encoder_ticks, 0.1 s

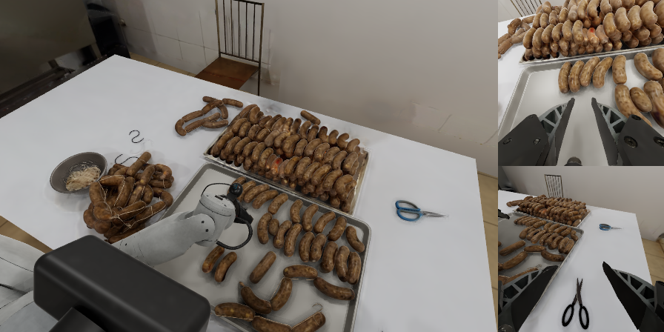R joints -124 -78 153 -122 1 28 81, 262 -405 184, 77 30 -57, 38 -92 2, 82. L joints 82 -67 -53 -118 -76 52 80, 434 120 96, 63 11 -77, -2 -99 -16, 34. Camera 76 -101 787, 58 28 -77, 44 -90 0
641,1163,3791,664,2055,2368,2968,82,2976,1291,1447,709,1186,2639,2959,34

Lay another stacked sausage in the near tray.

641,1163,3791,664,2055,2368,2968,82,2833,1213,1450,876,1183,2678,2958,33
